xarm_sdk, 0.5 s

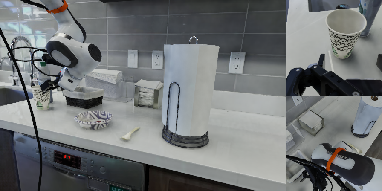R 467 323 108, -1 85 -53, 100 1 0, 88. Camera 2 -456 290, 83 50 -23, 52 -85 3
arm.set_servo_cartesian([467.0, 322.6, 107.8, -179.8, -58.0, 90.3])
arm.set_gripper_position(850)

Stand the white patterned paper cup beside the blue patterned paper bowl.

arm.set_servo_cartesian([465.9, 350.1, 97.5, -179.9, -57.9, 90.3])
